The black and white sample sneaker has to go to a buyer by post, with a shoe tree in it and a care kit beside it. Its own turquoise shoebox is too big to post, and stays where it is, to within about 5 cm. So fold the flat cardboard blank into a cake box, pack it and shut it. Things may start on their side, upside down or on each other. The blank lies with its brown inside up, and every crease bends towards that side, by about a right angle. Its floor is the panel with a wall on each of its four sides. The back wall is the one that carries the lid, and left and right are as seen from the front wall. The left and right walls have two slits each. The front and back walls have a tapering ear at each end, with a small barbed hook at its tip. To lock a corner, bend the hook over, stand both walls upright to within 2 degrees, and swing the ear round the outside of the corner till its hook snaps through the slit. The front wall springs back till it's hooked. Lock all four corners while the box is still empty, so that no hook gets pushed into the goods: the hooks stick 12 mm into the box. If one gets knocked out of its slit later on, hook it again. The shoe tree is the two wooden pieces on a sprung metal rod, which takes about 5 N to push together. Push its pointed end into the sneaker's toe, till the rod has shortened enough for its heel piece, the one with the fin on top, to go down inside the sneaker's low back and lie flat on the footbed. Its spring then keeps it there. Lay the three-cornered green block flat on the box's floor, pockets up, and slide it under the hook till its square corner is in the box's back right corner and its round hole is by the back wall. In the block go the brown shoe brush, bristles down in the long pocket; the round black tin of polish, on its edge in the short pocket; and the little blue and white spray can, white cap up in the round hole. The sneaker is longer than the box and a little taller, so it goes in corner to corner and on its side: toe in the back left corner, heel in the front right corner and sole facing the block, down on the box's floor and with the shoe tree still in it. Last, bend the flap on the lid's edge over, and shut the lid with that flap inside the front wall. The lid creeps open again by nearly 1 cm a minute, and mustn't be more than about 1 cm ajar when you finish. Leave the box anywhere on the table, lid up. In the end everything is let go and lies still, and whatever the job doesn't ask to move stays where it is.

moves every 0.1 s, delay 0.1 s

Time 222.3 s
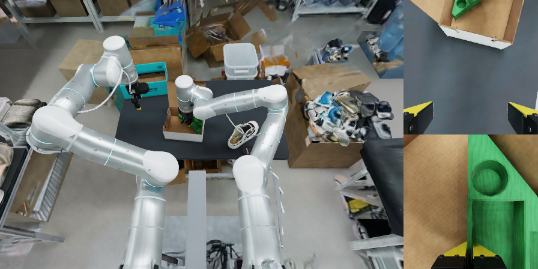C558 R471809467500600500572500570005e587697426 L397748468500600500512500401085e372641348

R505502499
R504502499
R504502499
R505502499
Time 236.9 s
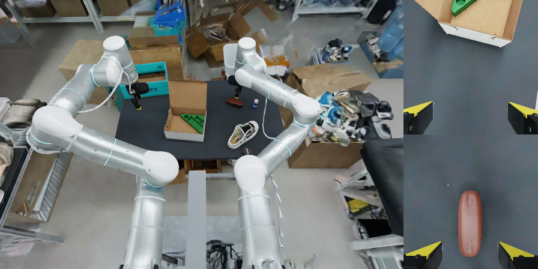C558 R558787518500600501535499594062e616698405 L397748468500600500512500401085e372641348

R501513497
R501514498
R500516497
R501516497
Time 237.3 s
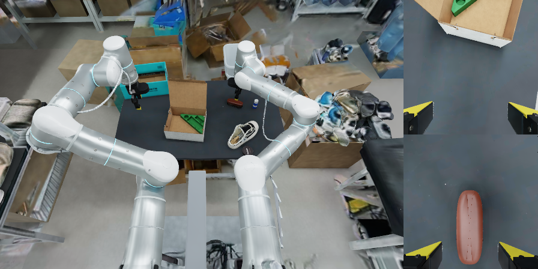C558 R558792518500600501535499594062e617700405 L397748468500600500512500401085e372641348

R501515498
R500514497
R500509497
R499508497
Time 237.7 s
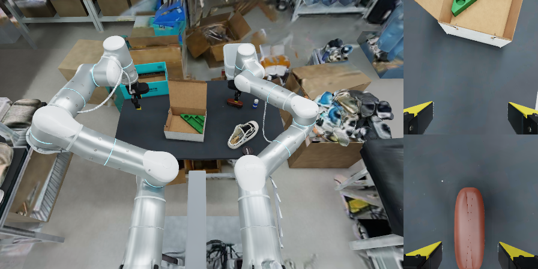C558 R559797517500600501536499593062e616702405 L397748468500600500512500401085e372641348

R499508499
R500510498
R500510498
R500509498
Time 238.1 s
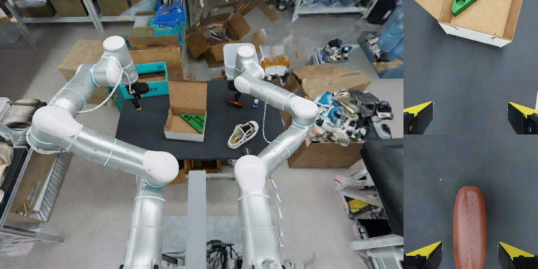C558 R559799518500600501536499593062e616702405 L397748468500600500512500401085e372641348

R499507498
R499506498
R499506498
R499506498
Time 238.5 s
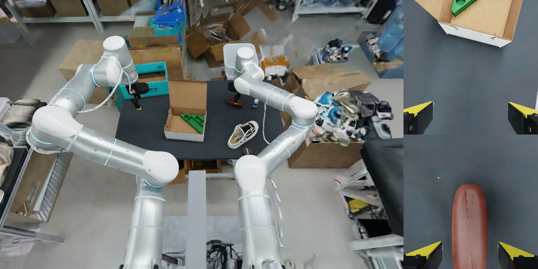C558 R559802517500600501536499593062e616703405 L397748468500600500512500401085e372641348

R499505498
R499504498
R499504499
R499505499
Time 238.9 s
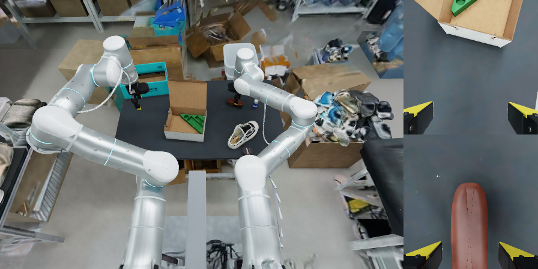C558 R559803517500600501536499593062e616704405 L397748468500600500512500401085e372641348

R499505498
R499505498
R499504499
R499504498
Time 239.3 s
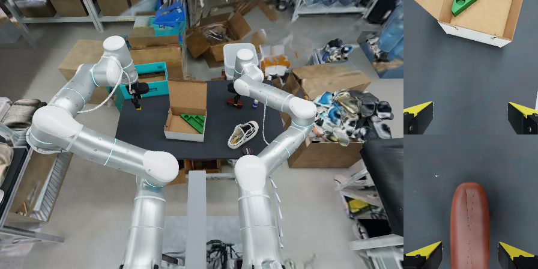C558 R559805517500600501536499593062e616704405 L397748468500600500512500401085e372641348

R499505499
R500505499
R500505498
R500504499
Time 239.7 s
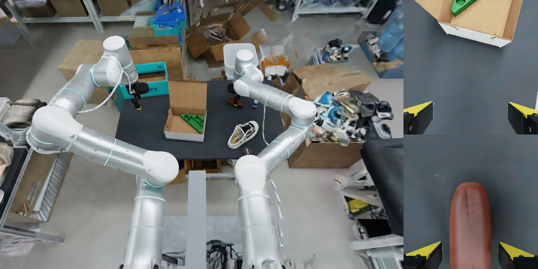C558 R558806517500600501535499594062e616705406 L397748468500600500512500401085e372641348

R500502499
hold
hold
hold
R500501499500501500460
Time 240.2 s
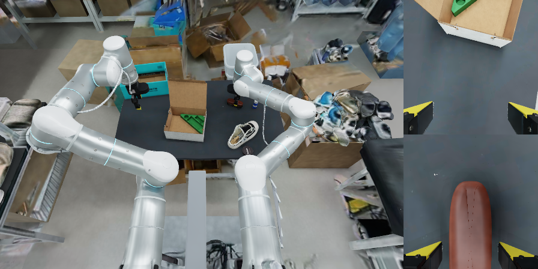C558 R559807517500600500535499594062e616705406 L397748468500600500512500401085e372641348

R500501499500501500460
R500501499500500500460
R500500499499500500460
R500500499499500500460
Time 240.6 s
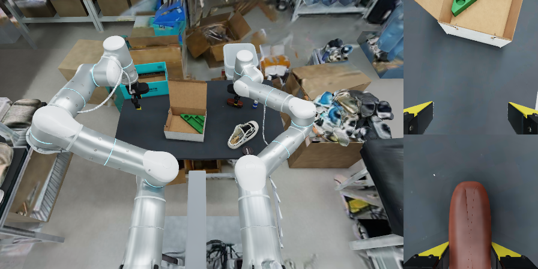C558 R558807517500600501536499593043e616705406 L397748468500600500512500401085e372641348

R500500500500500500460
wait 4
R500494499
R500489499
R499483499
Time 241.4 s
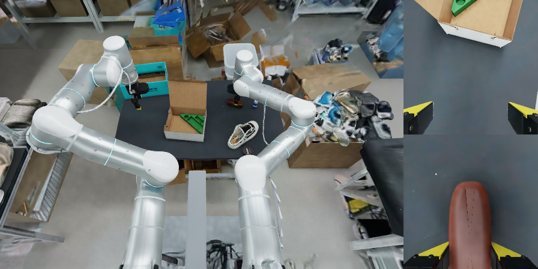C558 R559806516500600500536500593043e616704406 L397748468500600500512500401085e372641348

R498481501
R498481501
R498483501
R497484498
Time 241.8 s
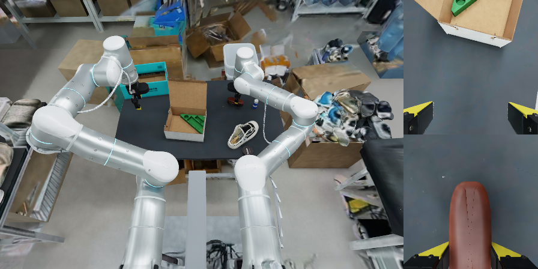C558 R559801516501600500536500593042e617702405 L397748468500600500512500401085e372641348

R496484495500501500490
R495484494
R494483495501501501490
R495484494
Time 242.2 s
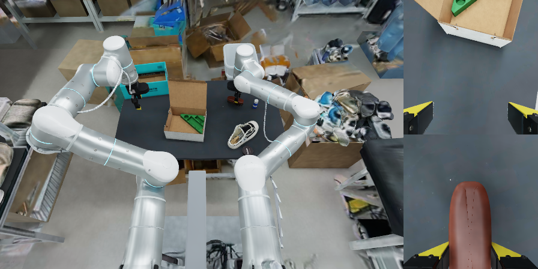C558 R557796514501600499537500593042e617700404 L397748468500600500512500401085e372641348

R496484493
R495484493501501500490
R495485494
R495486494
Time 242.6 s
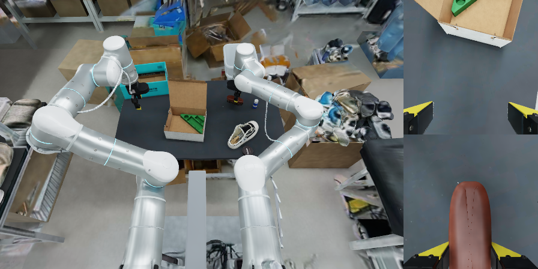C558 R556791511501600500539500592042e619698402 L397748468500600500512500401085e372641348

R495485493
R495484493500501501490
R495484493
R495484493501501500490
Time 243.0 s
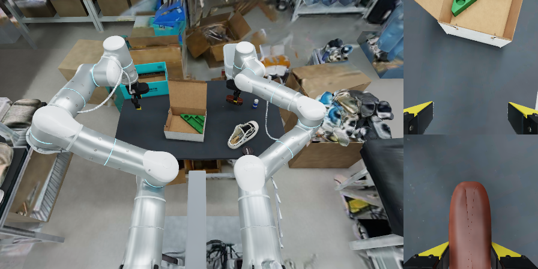C558 R555787507500600499540501592042e620696400 L397748468500600500512500401085e372641348

R495484493
R494485492
R495485493501501501490
R494485492
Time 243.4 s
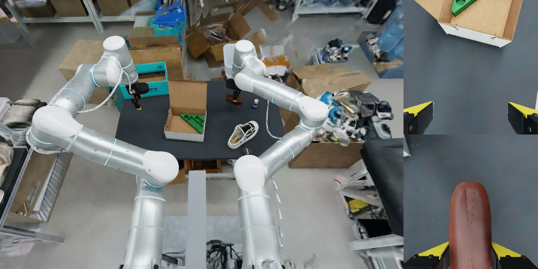C558 R553782504500600499541500591042e622694398 L397748468500600500512500401085e372641348

R494486492
R493486491501501500490
R493486491
R492486492
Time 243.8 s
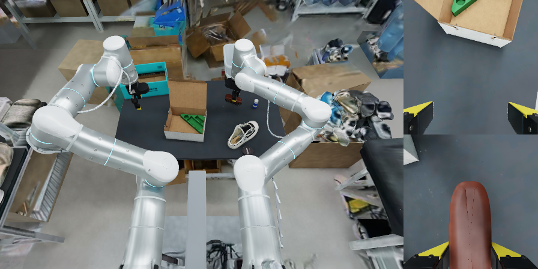C558 R552778501500600500543500590042e623693397 L397748468500600500512500401085e372641348

R492486492500501500490
R493486492
R493486493
R491488492501501501490
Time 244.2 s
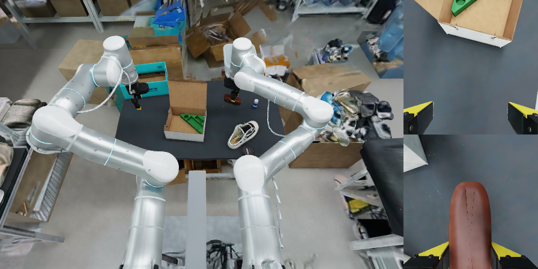C558 R549774497501600499544500590042e623691396 L397748468500600500512500401085e372641348

R490489491
R490490491501501500490
R489490491
R489490490500501500490
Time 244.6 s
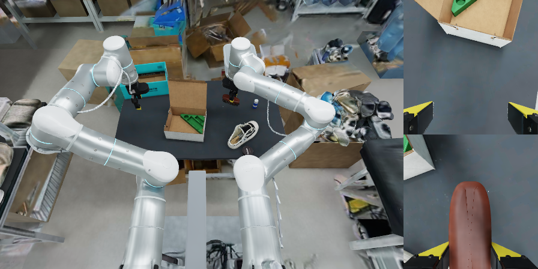C558 R545771493500600500547500589042e624689394 L397748468500600500512500401085e372641348

R489490490
R489489492501501500490
R489490492
R488492491501501500490
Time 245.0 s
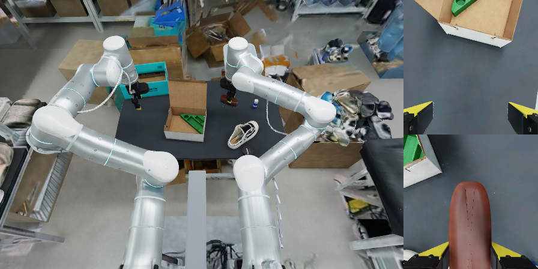C558 R542768489501600499549500587042e624688394 L397748468500600500512500401085e372641348

R488494491
R487494491500501501490
R487494491500502501490
R487494492
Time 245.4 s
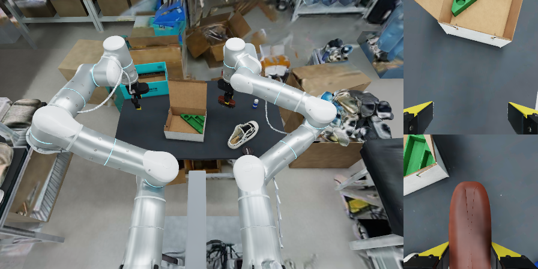C558 R538767486500600499551500586042e624687394 L397748468500600500512500401085e372641348

R486495491501501500490
R486495491
R486495491501501500490
R485496492
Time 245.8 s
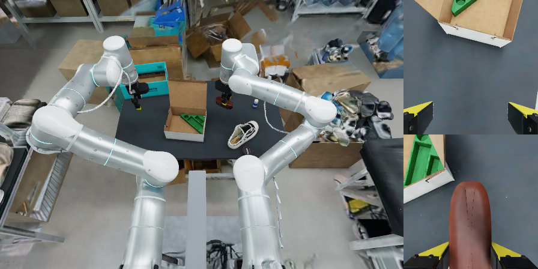C558 R533765482500600500554500584042e623687394 L397748468500600500512500401085e372641348

R485497492500501500490
R484498492
R485498493501501500490
R485498492
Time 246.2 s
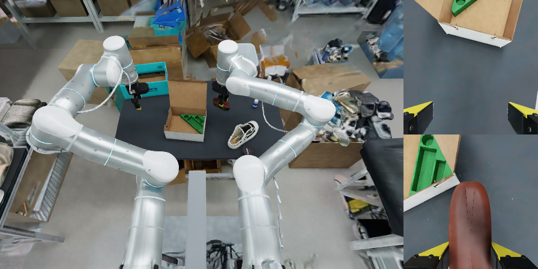C558 R528765479501600500557500583042e622686396 L397748468500600500512500401085e372641348

R485498492500501500490
R484497492
R485497493501501501490
R485498493501501501490
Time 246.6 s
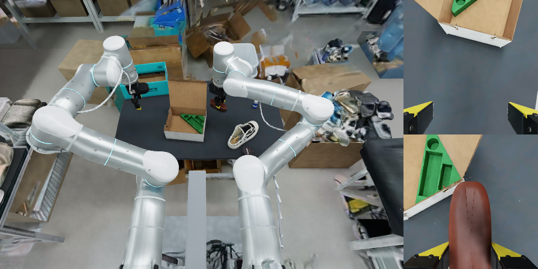C558 R523765476501600499559500581042e621685397 L397748468500600500512500401085e372641348

R485499494501501500490
R483499494500502500490
R483499494
R484499494501501501490
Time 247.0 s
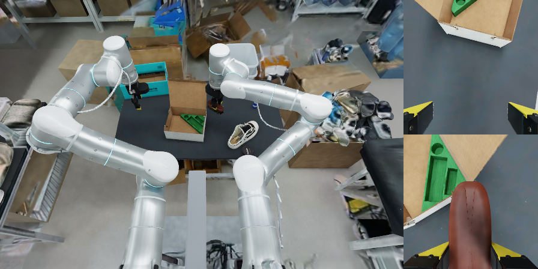C558 R518766473501600499561500579042e619685399 L397748468500600500512500401085e372641348

R484500494501502501490
R484500493
R484500494500501500490
R484500496
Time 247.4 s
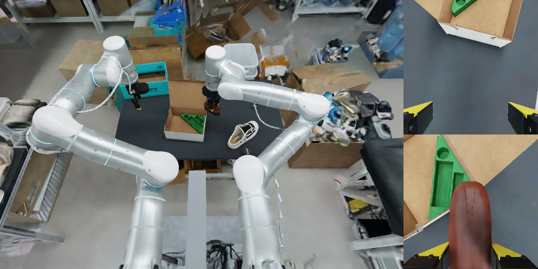C558 R512767470500600500564500577042e617685401 L397748468500600500512500401085e372641348

R483501497
R483501497501501500490
R484501498
R483502497
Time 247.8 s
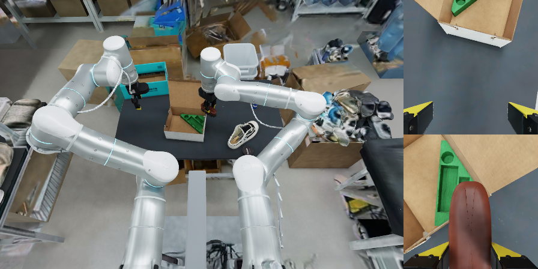C558 R507768469501600500566500575042e614685404 L397748468500600500512500401085e372641348

R483502497500501501490
R484502497
R485502497
R485503499501501500490
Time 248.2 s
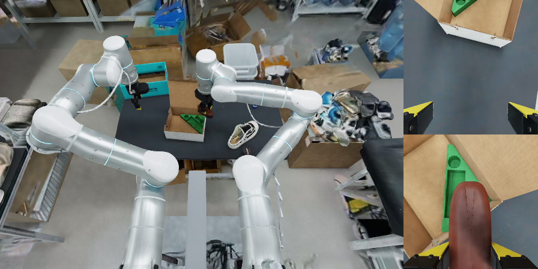C558 R501770467500600499567500575042e611686407 L397748468500600500512500401085e372641348

R484504501
R484505501500501500490
R485505501
R486505502500501500490
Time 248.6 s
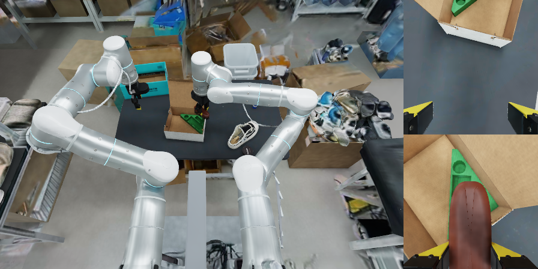C558 R496771467500600500568500573042e608686410 L397748468500600500512500401085e372641348

R486505502500502500490
R485505502
R485505502501501501490
R488508502
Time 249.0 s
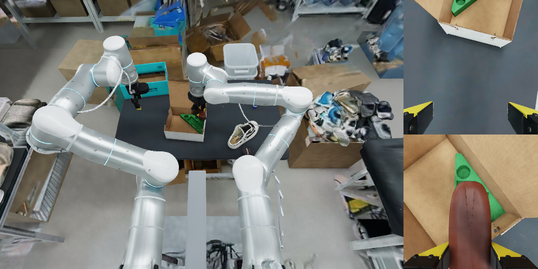C558 R491774467501600500569500572042e604687414 L397748468500600500512500401085e372641348

R491512502500501500490
R492514501
R492513501
R493512502
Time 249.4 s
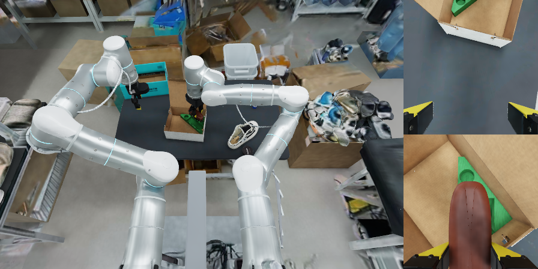C558 R486778467500600500570500571042e601688416 L397748468500600500512500401085e372641348

R493512502500501500490
R494511502
R496508502
R498507503
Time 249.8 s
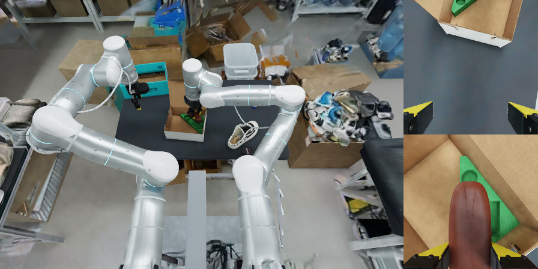C558 R484783467500600500571500570042e599689418 L397748468500600500512500401085e372641348

R499508503
R501508503
R501508502
R500507502
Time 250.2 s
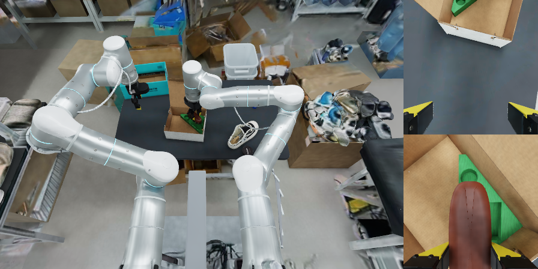C558 R483786468500600500571500570042e599689418 L397748468500600500512500401085e372641348

R500506501
R500505501
R500505501
R499505501
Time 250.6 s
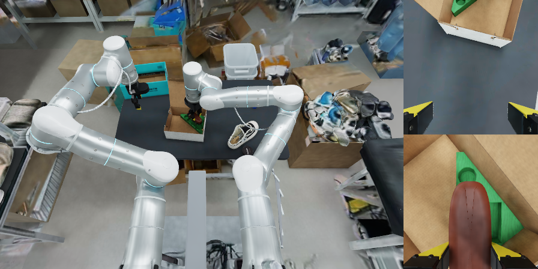C558 R484788468500600500571500570042e598690418 L397748468500600500512500401085e372641348

R499504500
R499503500
R499502500
R499503500
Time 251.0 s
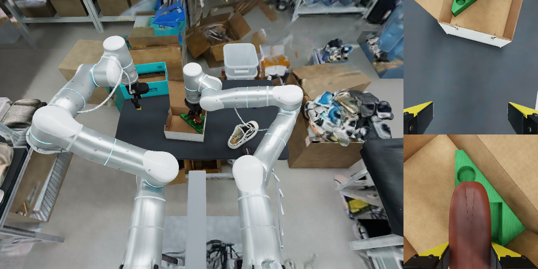C558 R484790468500600500571500570042e598690419 L397748468500600500512500401085e372641348

R499503500
R499503500
R499502501
R499502501
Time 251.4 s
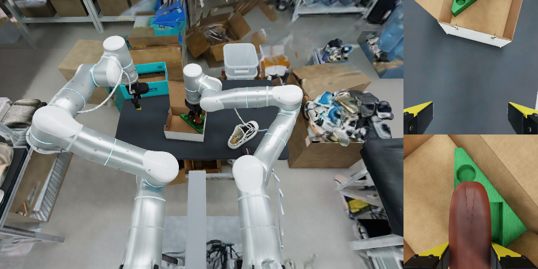C558 R484791468500600500571500570042e598690419 L397748468500600500512500401085e372641348

R499502501
R499502501
R499502501
R499502500
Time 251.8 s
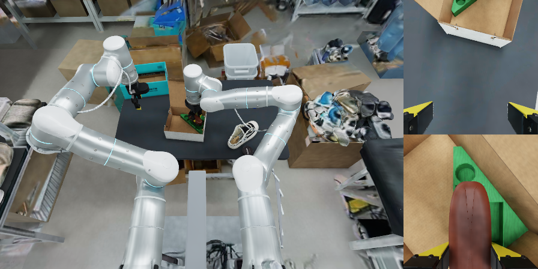C558 R484792469500600500571500570042e598690419 L397748468500600500512500401085e372641348

R499501500
hold
R498499501
R498499501
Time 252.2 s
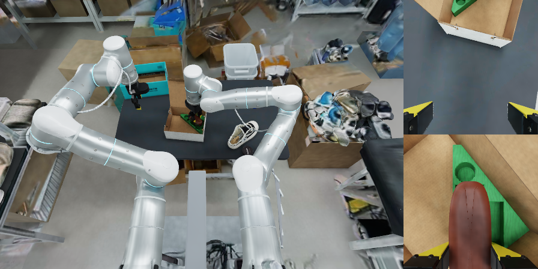C558 R484793468500600500571500570042e598690419 L397748468500600500512500401085e372641348

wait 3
R499504500
R498509500
R500512498
R501512497
R500510498
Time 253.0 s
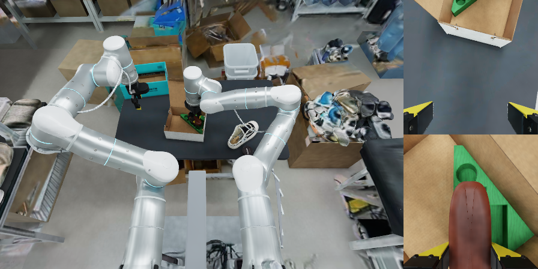C558 R483796469500600500571500570042e597691419 L397748468500600500512500401085e372641348

R500507498
R501506499
R501506499
R501507499
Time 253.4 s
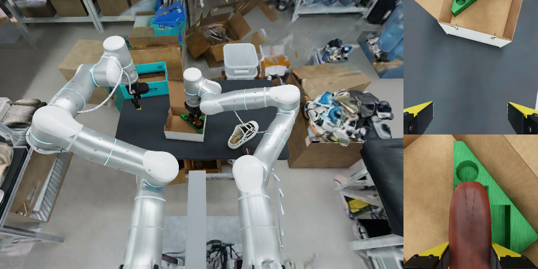C558 R483798468500600500571500570042e597691420 L397748468500600500512500401085e372641348

R501508499
R501507499
R501505499
R501504499
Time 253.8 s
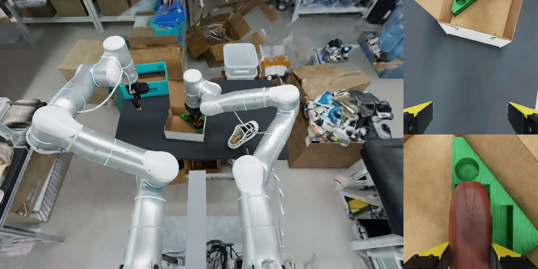C558 R483800468500600500571500570042e596691420 L397748468500600500512500401085e372641348

R501504499
R501505499
R501505499
R501505499
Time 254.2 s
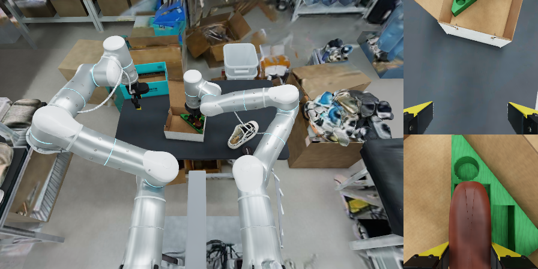C558 R483801468500600500571500570042e596691420 L397748468500600500512500401085e372641348

R501504499
R501504499
R501504499
R501505499
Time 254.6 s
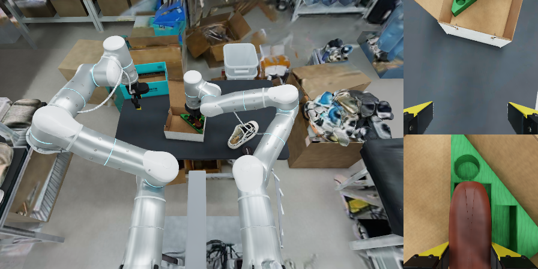C558 R483802468500600500571500570042e596691420 L397748468500600500512500401085e372641348

R501505499
R501505499
R502505499
R502504499
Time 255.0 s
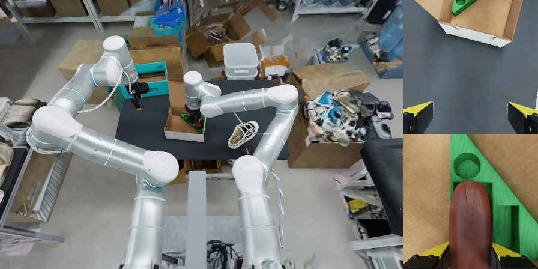C558 R483804468500600500571500570042e596692421 L397748468500600500512500401085e372641348

R502502499500500499514
R501501499500500499513
R501501499500500499511
hold
